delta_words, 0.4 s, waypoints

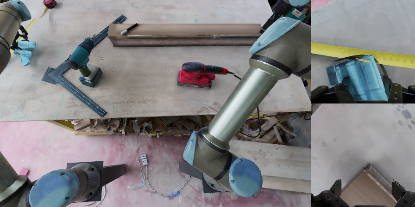R 651 649 715, 0 100 0, -71 0 -70, 87. L -744 719 626, -4 100 7, 40 -5 92, 60. Camera 758, 2 94 35, 100 -2 0

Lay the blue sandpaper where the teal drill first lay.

R right 0 L left 7 down 4 away 49 cw 31 tipleft 3 close 12
